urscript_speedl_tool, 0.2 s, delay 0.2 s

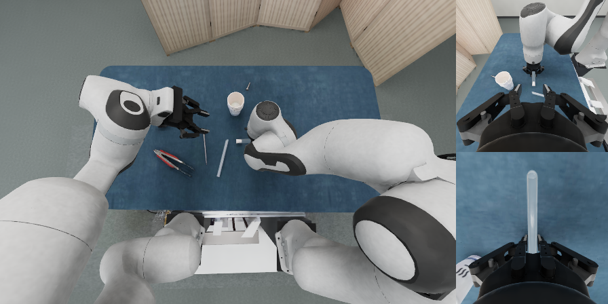R 106 831 212, -1 100 -2, 3 -2 -100, 20. L -89 589 214, 71 70 3, 3 1 -100, 50. Camera 857, -1 98 18, 100 1 0

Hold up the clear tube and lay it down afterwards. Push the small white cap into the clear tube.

speedl(in_tool([-0.003, 0.001, 0.003, 0.00, 0.00, 0.00]), a=5) # right
rq_move(255) # right
speedl(in_tool([0.000, -0.006, 0.002, 0.00, 0.00, 0.00]), a=5) # left
rq_move(105) # left
